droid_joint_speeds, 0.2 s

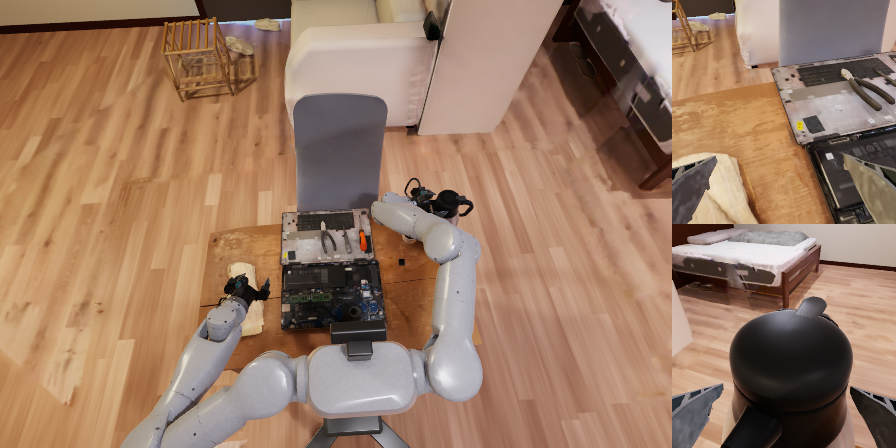R joints 10 -75 -53 -62 161 -36 -81, 584 -356 217, 29 -86 -42, -95 -32 0, 81. L joints 162 -30 -132 -132 -64 18 7, 358 309 165, 80 -19 -57, -23 -97 0, 83. Camera -90 40 1285, 50 -1 -87, -6 -100 -2

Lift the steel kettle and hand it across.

[-0.04, 0.05, 0.00, 0.06, -0.01, 0.04, 0.06, 0.00, 0.00, 0.00, 0.00, 0.00, 0.00, 0.00, 0.00, 0.00]
